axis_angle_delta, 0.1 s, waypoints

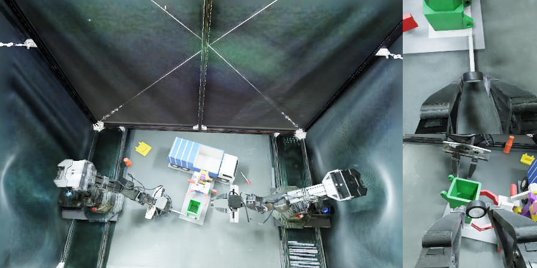R -23 -72 183, 7 92 -39, 99 -2 11, 26. L -31 137 27, -19 -68 -71, -96 27 1, 27. Camera -218 11 1257, 44 -2 -90, 3 -100 3

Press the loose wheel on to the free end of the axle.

right position: -3.2 3.7 1.0; rotation: 0.63 0.48 -0.60 8.2; gripper: 1.8
left position: 0.0 0.1 -0.1; rotation: 0.17 -0.64 0.75 0.4; gripper: 0.0
